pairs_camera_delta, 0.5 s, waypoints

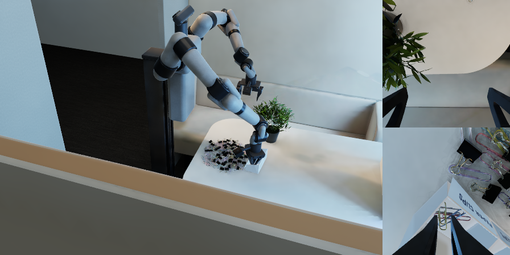R 307 181 1886, -1 84 55, -28 -53 80, 14. L 310 -163 2052, -1 81 59, -95 -19 24, 89. Base. Camera 1248, 0 -83 -56

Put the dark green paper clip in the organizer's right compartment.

R: position x=+3 y=-18 z=+15 rotation rx=+1.8 ry=-1.2 rz=-1.2 grip=+1 | L: position x=+0 y=+0 z=+0 | base forward=+0 left=+0 turn_left=+0.0
